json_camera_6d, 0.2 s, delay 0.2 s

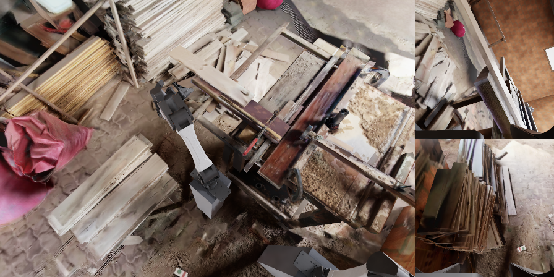R 216 684 591, -50 79 36, -74 -60 29, 74. L -102 -247 1248, 59 -66 47, 45 -22 -87, 74. Camera 1054, -1 -41 -91
{"right": {"position": [0.216, 0.684, 0.591], "rotation": [-0.445, 0.119, -0.888, -0.742, -0.604, 0.291], "gripper": 0.074}, "left": {"position": [-0.102, -0.247, 1.248], "rotation": [-0.671, -0.723, -0.167, 0.450, -0.218, -0.866], "gripper": 0.074}}

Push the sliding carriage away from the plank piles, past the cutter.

{"right": {"position": [0.216, 0.684, 0.591], "rotation": [-0.446, 0.119, -0.887, -0.742, -0.604, 0.291], "gripper": 0.074}, "left": {"position": [-0.043, -0.214, 1.235], "rotation": [-0.234, -0.665, -0.709, 0.819, 0.258, -0.513], "gripper": 0.074}}
